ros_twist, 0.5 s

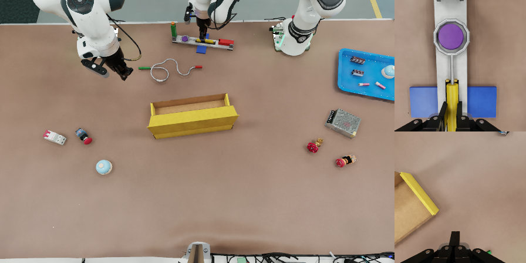R 340 -281 243, 0 1 -100, -47 -88 -1, 1. L -34 46 29, 0 0 -100, -99 17 0, 16. Camera 875 20 1044, -35 -1 -94, 0 100 -1

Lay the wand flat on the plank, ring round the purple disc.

right_twist: {linear: {x: 0.000, y: 0.000, z: 0.000}, angular: {x: 0.00, y: 0.00, z: 0.00}}
right_gripper: {position: 0.000}
left_twist: {linear: {x: 0.001, y: 0.006, z: -0.001}, angular: {x: 0.00, y: 0.00, z: 0.00}}
left_gripper: {position: 0.000}
